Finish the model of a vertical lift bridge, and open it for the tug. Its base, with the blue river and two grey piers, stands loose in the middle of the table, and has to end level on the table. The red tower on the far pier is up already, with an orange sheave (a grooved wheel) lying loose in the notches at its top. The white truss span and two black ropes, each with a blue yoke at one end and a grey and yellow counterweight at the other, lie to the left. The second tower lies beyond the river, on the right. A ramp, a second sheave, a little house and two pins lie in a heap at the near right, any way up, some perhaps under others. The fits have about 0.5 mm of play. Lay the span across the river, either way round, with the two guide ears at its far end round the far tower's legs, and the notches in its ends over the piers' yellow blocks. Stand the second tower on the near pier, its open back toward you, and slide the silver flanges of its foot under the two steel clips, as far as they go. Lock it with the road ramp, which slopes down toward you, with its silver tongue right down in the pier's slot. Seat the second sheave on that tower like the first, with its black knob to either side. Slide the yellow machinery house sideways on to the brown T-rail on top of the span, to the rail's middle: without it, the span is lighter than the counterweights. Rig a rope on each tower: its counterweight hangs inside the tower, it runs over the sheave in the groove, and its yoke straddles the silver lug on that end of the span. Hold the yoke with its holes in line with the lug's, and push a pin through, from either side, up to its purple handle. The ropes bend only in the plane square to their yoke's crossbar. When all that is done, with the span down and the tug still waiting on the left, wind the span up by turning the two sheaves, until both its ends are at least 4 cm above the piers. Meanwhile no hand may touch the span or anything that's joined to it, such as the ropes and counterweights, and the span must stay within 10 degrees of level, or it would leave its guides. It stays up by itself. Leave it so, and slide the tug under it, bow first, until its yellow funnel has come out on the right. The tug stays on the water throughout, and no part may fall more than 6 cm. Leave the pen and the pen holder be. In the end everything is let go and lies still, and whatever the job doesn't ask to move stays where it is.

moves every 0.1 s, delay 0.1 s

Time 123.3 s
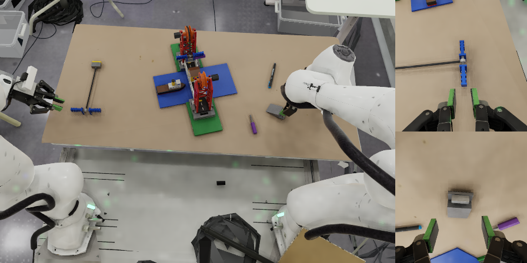C564 R588749401478597510458500409062e607627291 L379749399576565500500500400023e381628324

R503501497509505516500
R502502497509505516500
R502502498508504516500
R502501498508505516500
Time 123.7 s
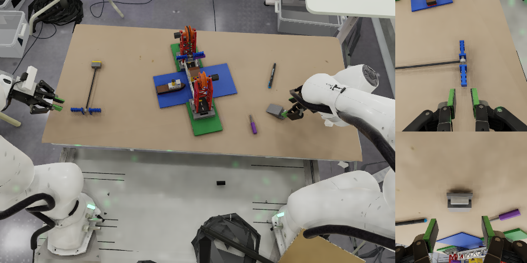C564 R590749400459588524451501413062e615630284 L379749399576565500500500400023e381628324

R502500499508505516500
R501500500506503509500
R500501501502501503500e502500501
R498500501e494497504
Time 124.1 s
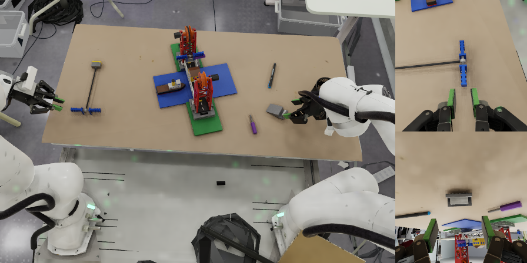C564 R591749399447577534447500415062e624633281 L379749399576565500500500400023e381628324

hold
hold
hold
hold
